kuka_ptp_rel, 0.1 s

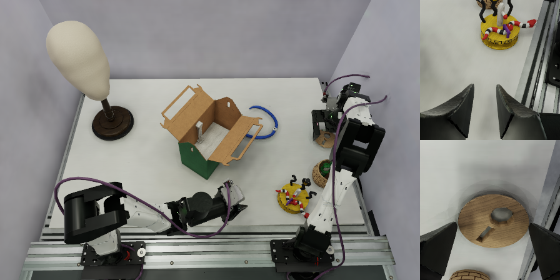R joints -24 135 111 -54 -6 -23, 441 -492 20, 24 1 -97, 1 -100 -1, 96. L joints -75 94 32 50 -7 -1, 135 -113 109, 37 -90 -21, -93 -38 -1, 30. Camera -154 3 952, 53 -1 -85, -1 -100 1

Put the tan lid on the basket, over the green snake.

R: PTP_REL {A1 -0.05, A2 -0.10, A3 -0.17, A4 0.10, A5 -0.09, A6 -0.09}
R: GRIP(94.4)
L: GRIP(30.2)
